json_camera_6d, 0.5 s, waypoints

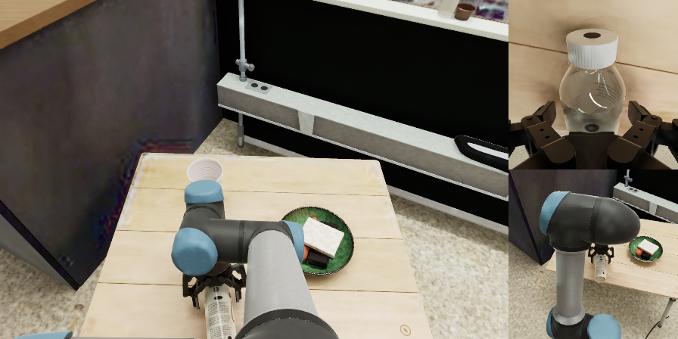R -85 307 780, 5 91 41, 98 -12 14, 85. Camera 822, 2 -66 -75
{"arm": {"position": [-0.085, 0.307, 0.780], "rotation": [-0.172, -0.396, 0.902, 0.984, -0.118, 0.136], "gripper": 0.085}}

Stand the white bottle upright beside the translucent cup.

{"arm": {"position": [-0.085, 0.309, 0.780], "rotation": [-0.173, -0.391, 0.904, 0.984, -0.117, 0.137], "gripper": 0.020}}
